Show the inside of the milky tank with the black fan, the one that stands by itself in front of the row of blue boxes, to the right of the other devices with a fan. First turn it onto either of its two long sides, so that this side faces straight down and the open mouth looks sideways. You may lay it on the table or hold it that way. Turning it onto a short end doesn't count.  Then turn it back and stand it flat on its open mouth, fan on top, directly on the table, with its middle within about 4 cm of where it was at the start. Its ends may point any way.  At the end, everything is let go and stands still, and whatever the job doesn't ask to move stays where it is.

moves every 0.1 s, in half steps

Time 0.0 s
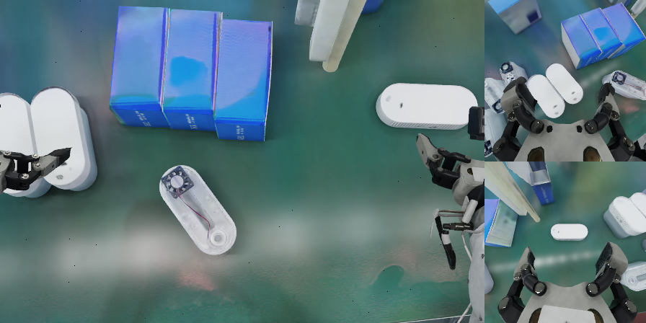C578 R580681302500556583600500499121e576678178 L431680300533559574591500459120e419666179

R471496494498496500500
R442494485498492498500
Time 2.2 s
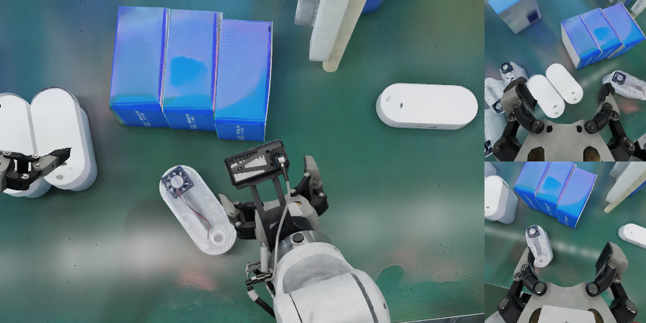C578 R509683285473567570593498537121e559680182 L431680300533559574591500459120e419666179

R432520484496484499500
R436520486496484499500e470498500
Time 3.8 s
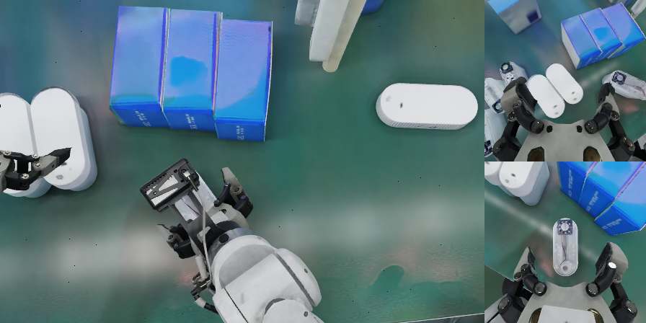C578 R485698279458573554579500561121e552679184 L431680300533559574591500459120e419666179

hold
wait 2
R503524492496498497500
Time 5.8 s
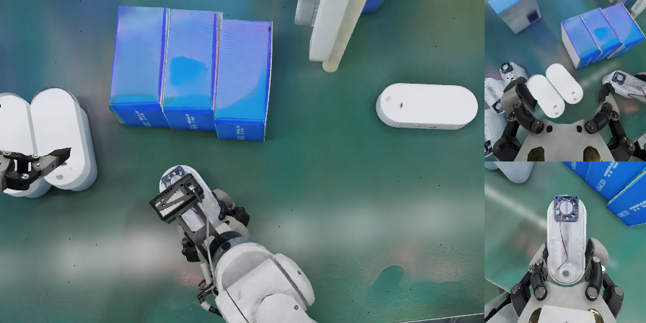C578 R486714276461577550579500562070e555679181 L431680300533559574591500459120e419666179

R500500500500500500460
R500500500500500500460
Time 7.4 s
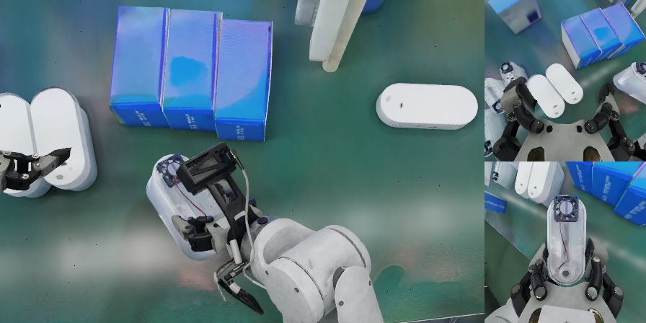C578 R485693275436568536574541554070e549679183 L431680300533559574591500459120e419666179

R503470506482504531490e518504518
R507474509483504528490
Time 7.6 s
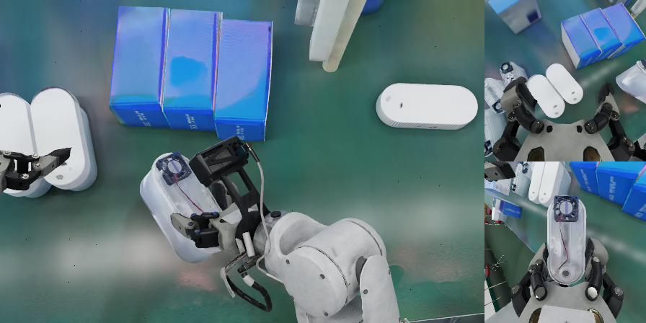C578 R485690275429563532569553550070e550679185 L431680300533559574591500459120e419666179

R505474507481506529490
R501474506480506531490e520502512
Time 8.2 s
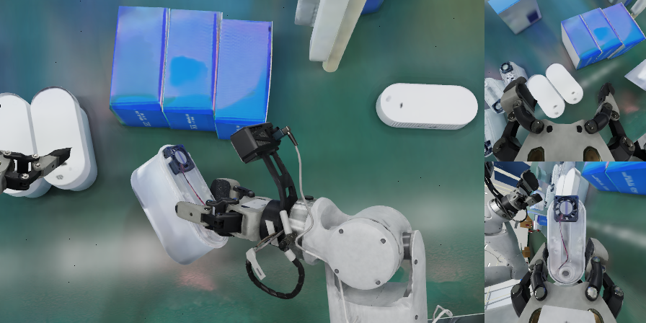C578 R485683276412540524546582533070e553679186 L431680300533559574591500459120e419666179

R500482504480506531490e527502503
R504490503481504527490
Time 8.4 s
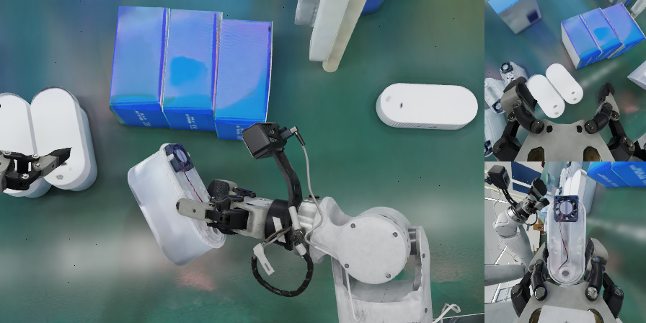C578 R485681276408532523537589526070e555679186 L431680300533559574591500459120e419666179

R503486506481504529490
R501488506480504531490e510500497
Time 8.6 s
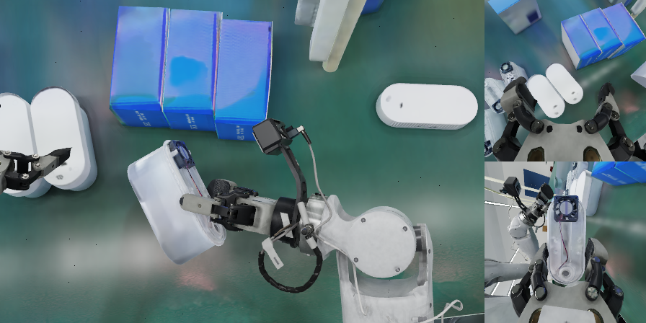C578 R485679276405523522527594519070e554679186 L431680300533559574591500459120e419666179

R499488504480504533490e518502496
R502496504481504529490
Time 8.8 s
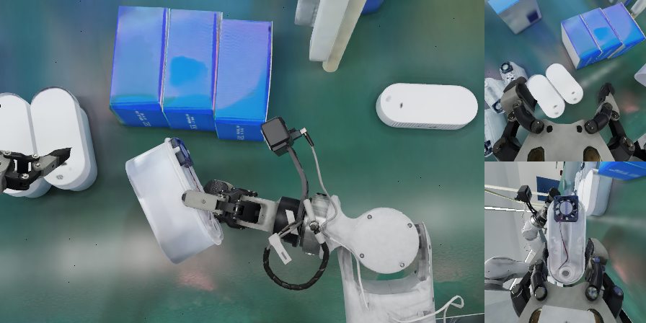C578 R485678277403513522516598512070e555679185 L431680300533559574591500459120e419666179

R502494504479504529490
R500496502483504524490
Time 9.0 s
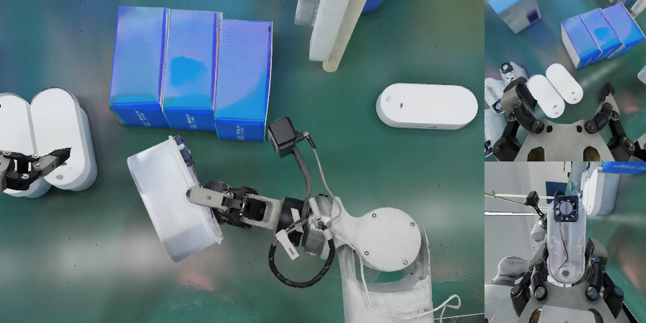C578 R485677277403505523506600505070e554679185 L431680300533559574591500459120e419666179

R498498502486504520490e511500495
R498498500493502511490e520502498
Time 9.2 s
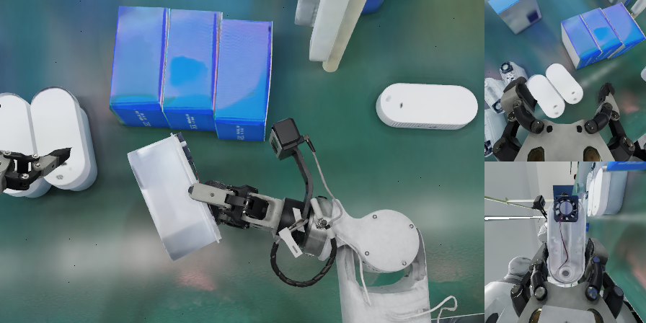C578 R485677277403499525500600501070e555679184 L431680300533559574591500459120e419666179

R500506498
hold
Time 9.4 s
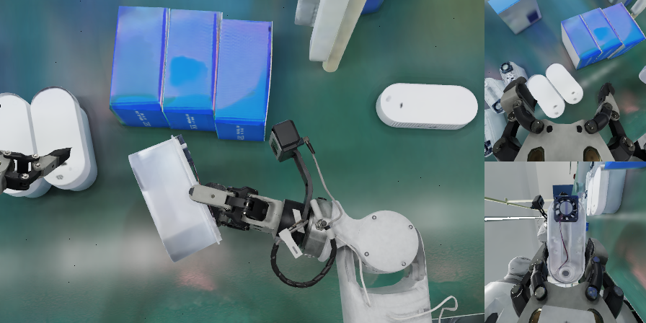C578 R485677277403500524500600500070e556679184 L431680300533559574591500459120e419666179

hold
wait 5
R498502498505498493490
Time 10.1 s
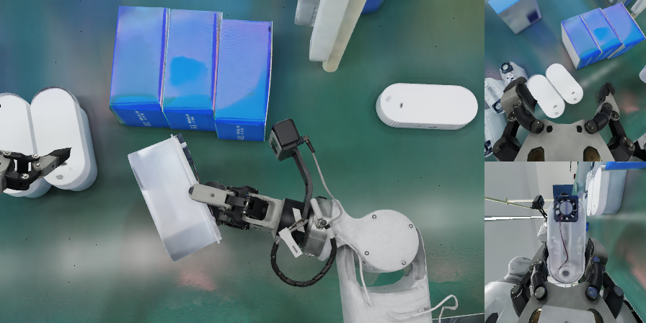C578 R485677277403500524501600501070e556679184 L431680300533559574591500459120e419666179

R498504498510498485490
R500504498515498476490
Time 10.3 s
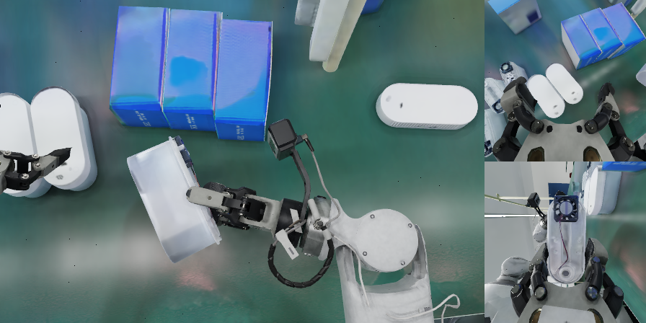C578 R485678277403506523508600505070e558680185 L431680300533559574591500459120e419666179

R500504498519496471490e544500515
R500506498520496469490e549500518
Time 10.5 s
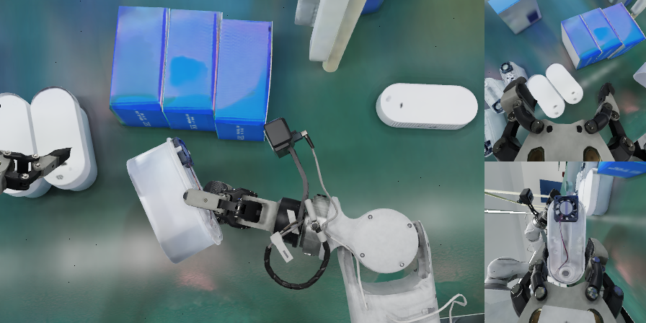C578 R485679277404515523518598512070e562680186 L431680300533559574591500459120e419666179

R502510498522496467490
R500508496520496469490
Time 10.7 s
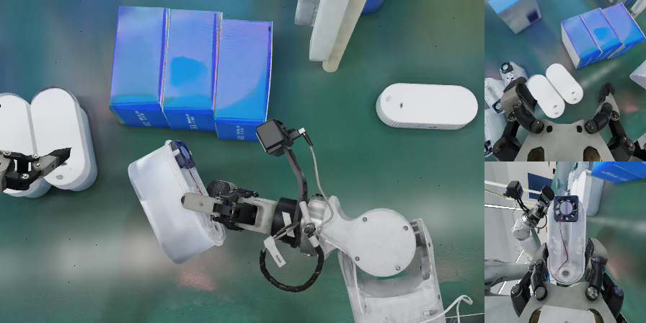C578 R485681276406525523530594519070e565679188 L431680300533559574591500459120e419666179

R500508498520496469490
R498510498522496469490
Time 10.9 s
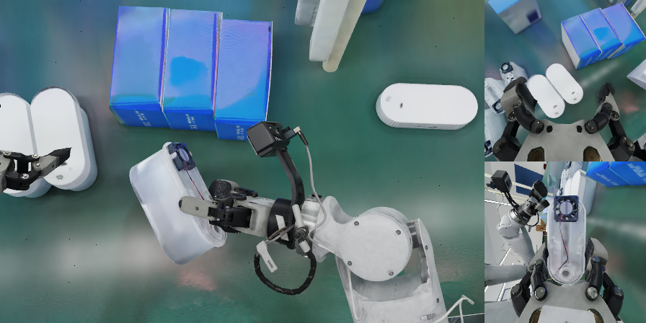C578 R485682276409534524540588526070e568679189 L431680300533559574591500459120e419666179

R498512498522496469490
R500514498520496469490
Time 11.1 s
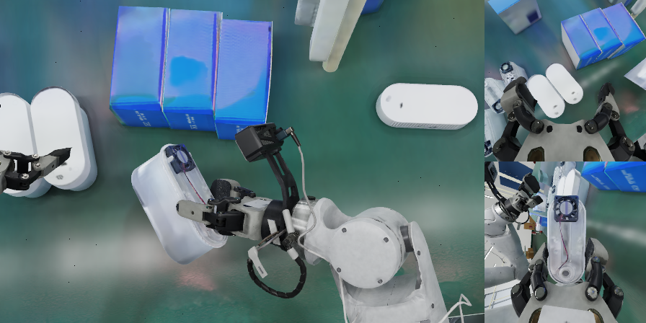C578 R485684276413543525549580533070e570679191 L431680300533559574591500459120e419666179

R500514498520496469490e529494525
R500516498520496469490e530492527
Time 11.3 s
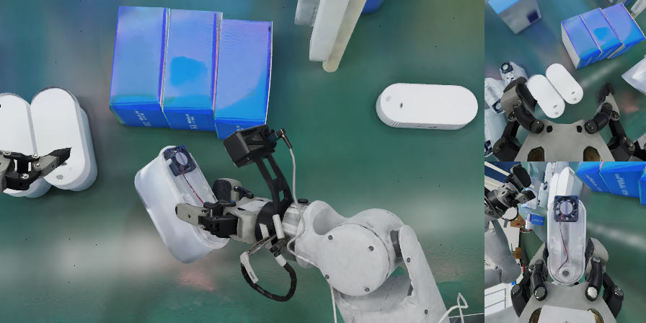C578 R485686276418551528558572539070e573678193 L431680300533559574591500459120e419666179

R500518498520494467490
R498520498520494467490
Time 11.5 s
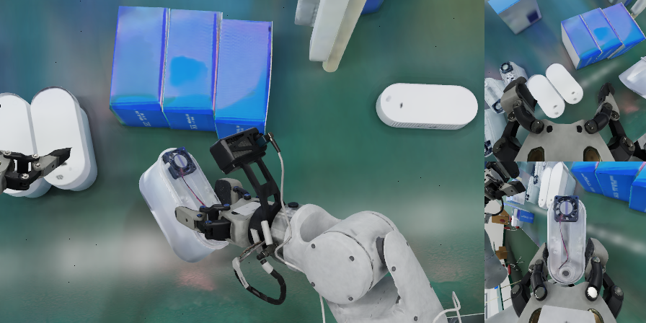C578 R486689276425559530565561545070e575677196 L431680300533559574591500459120e419666179

R498520498520494469490
R498522496520496469490
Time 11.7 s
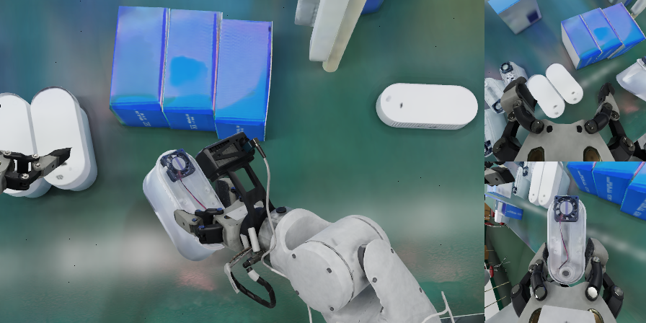C578 R486692276432565534571549550070e576677198 L431680300533559574591500459120e419666179

R498524498520496469490
R498524496520494469490
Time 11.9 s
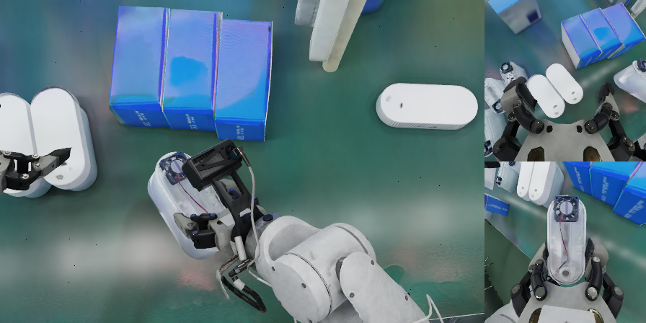C578 R486694276439570538576537554070e577676200 L431680300533559574591500459120e419666179

R500526498520494469490
R498530496520494469490
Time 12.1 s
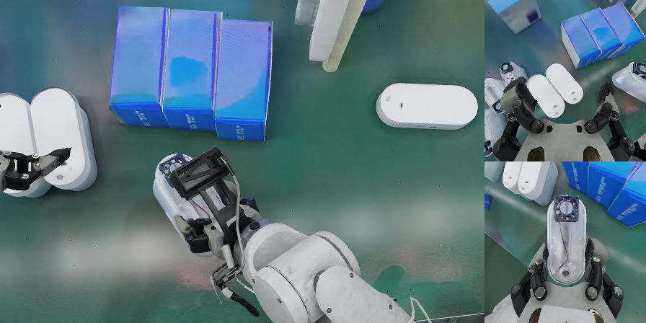C578 R486697276447573542578524558070e577676202 L431680300533559574591500459120e419666179

R498536498520496469490
R498544496515496476490
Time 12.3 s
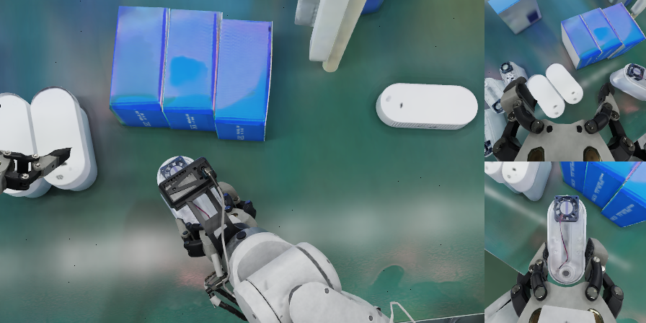C578 R487701276454576547579511560070e577675203 L431680300533559574591500459120e419666179

R496544497508496485490
R498538498507498489490
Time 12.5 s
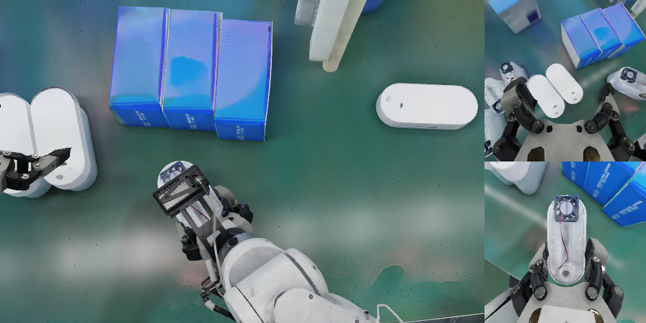C578 R487706276458577548579505561070e577675204 L431680300533559574591500459120e419666179

R498530500507500491490
R496524499505500493490
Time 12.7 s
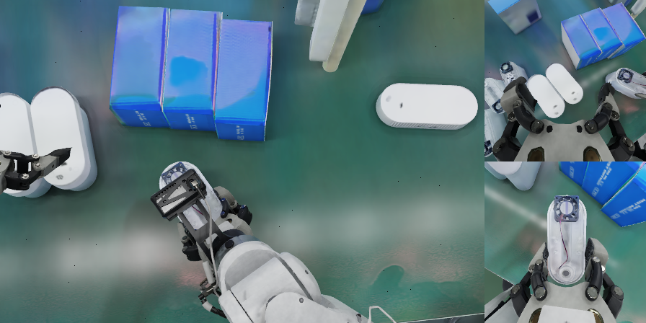C578 R487709276460577550579501561070e577675203 L431680300533559574591500459120e419666179

R496520499e500498504
R496516497e502498504
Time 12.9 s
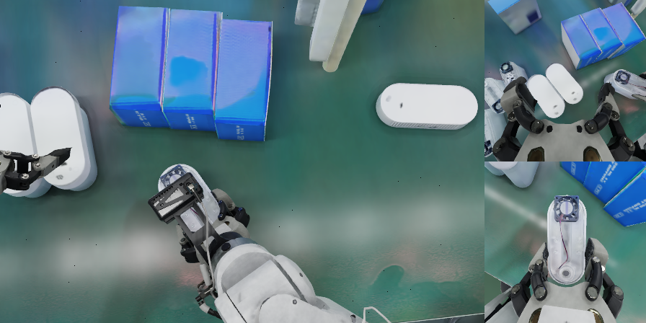C578 R486711275460577550579501561070e577675204 L431680300533559574591500459120e419666179

R500512500
R502512502
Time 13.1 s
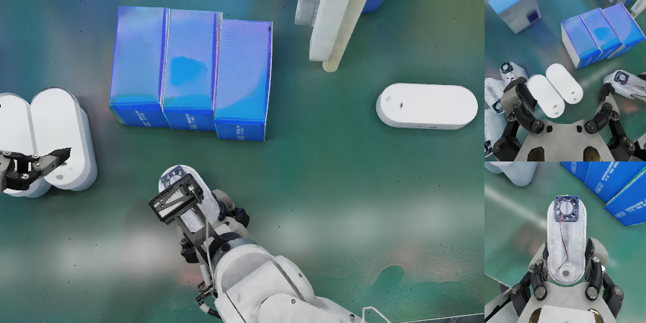C578 R486712276461577551579500561070e577675204 L431680300533559574591500459120e419666179

R500514502
R500516500
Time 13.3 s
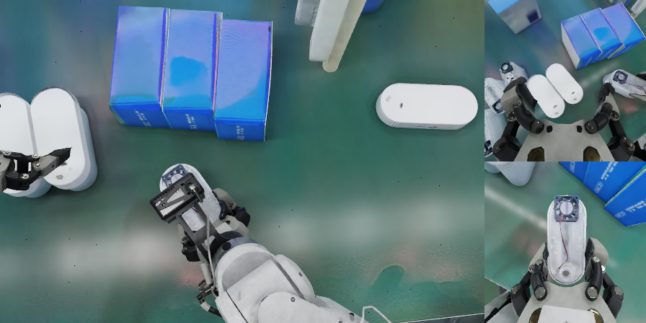C578 R486713276461577551579500561070e578675203 L431680300533559574591500459120e419666179

R500510496
R500504496
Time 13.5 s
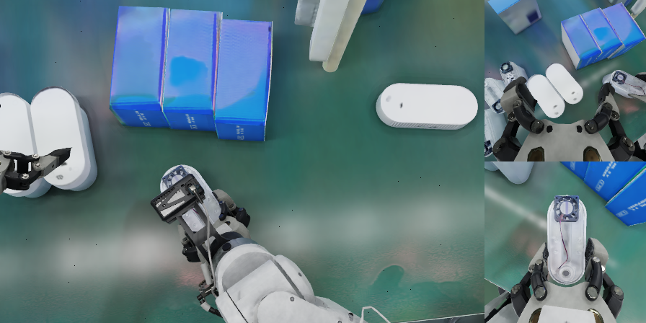C578 R486714276461577551579500561070e578675203 L431680300533559574591500459120e419666179

hold
hold
hold
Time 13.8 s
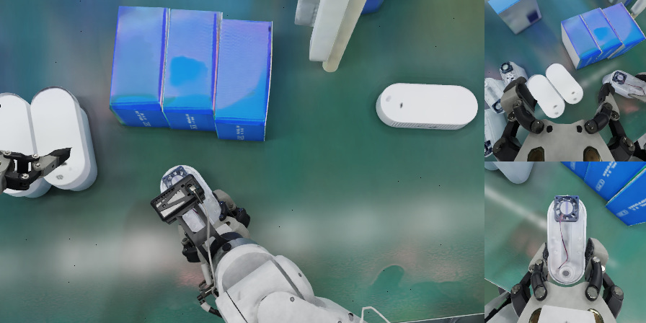C578 R486714276461577551579500561070e578675203 L431680300533559574591500459120e419666179

R498498500500500500540
R498498500500500500540
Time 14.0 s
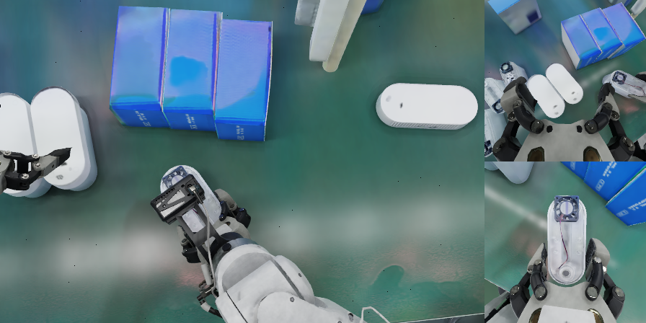C578 R486714276461577551579500561085e578675203 L431680300533559574591500459120e419666179

R500492500500500500540
R500484500500500500526
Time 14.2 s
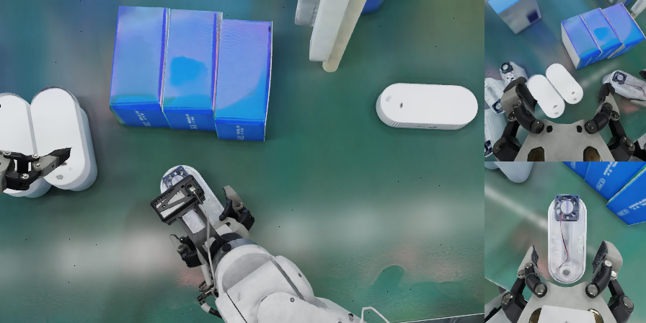C578 R486714275461577550579500561113e578675203 L431680300533559574591500459120e419666179

R498460502500500500512
R499440504500500500505
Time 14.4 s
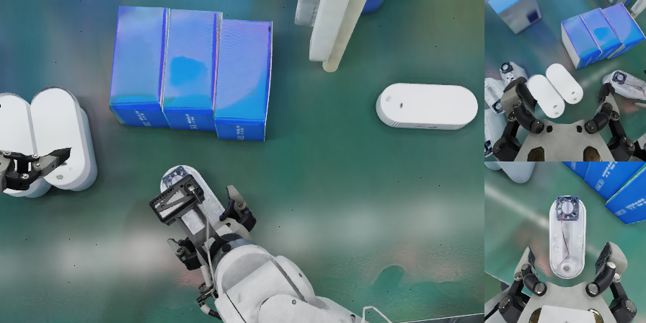C578 R487710275461578549579500561120e577675205 L431680300533559574591500459120e419666179

R497418506
R497412506
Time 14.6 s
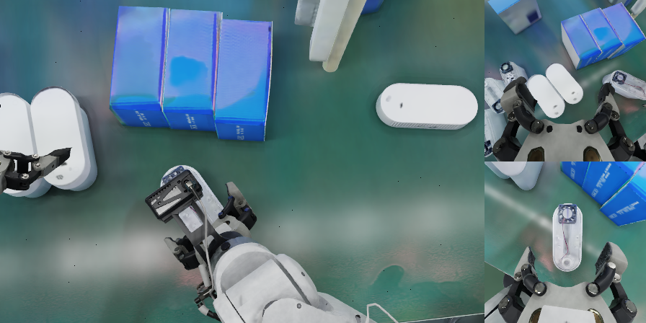C578 R487703275461578549579500562120e577674207 L431680300533559574591500459120e419666179

R497424506
R497442506
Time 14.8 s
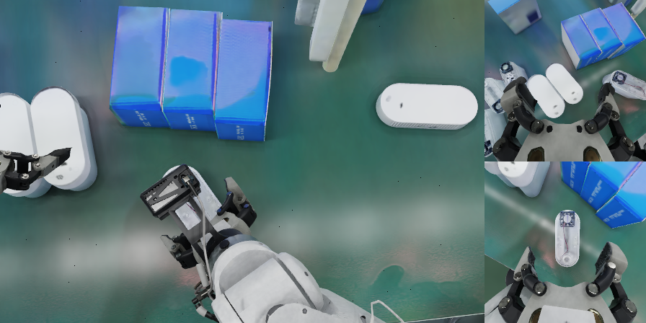C578 R486696275461578549579500562120e576673210 L431680300533559574591500459120e419666179

R499470504
R499486504
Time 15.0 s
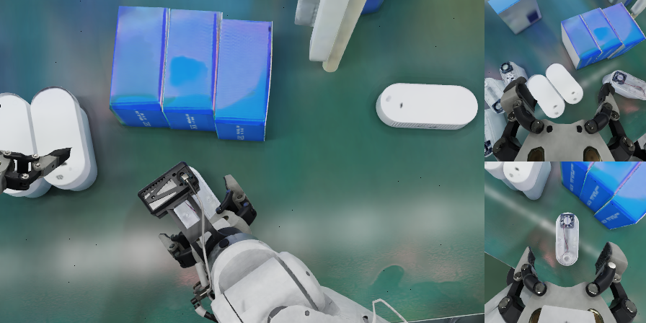C578 R486694275461577550579500562120e576673211 L431680300533559574591500459120e419666179

R500496502
R498496502
R498496502
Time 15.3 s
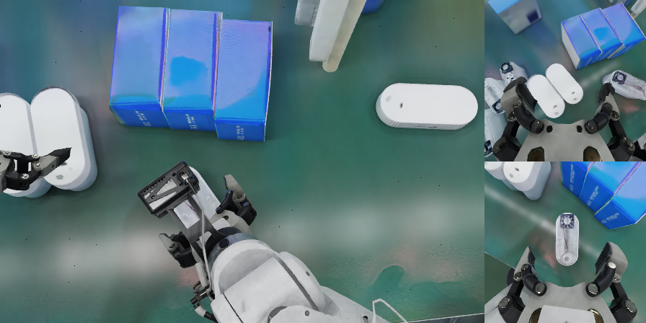C578 R486693275461577550579500562120e576673211 L431680300533559574591500459120e419666179

hold
hold
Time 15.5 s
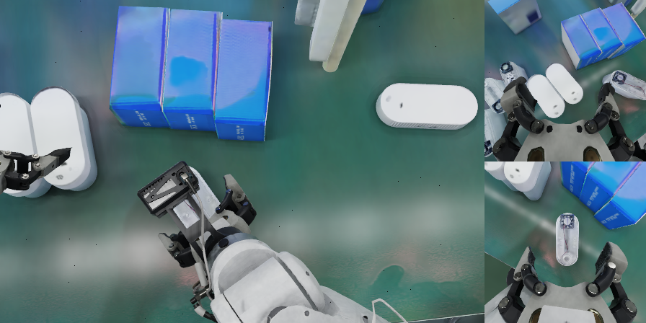C578 R486693275461577550579500562120e576673211 L431680300533559574591500459120e419666179

hold
hold
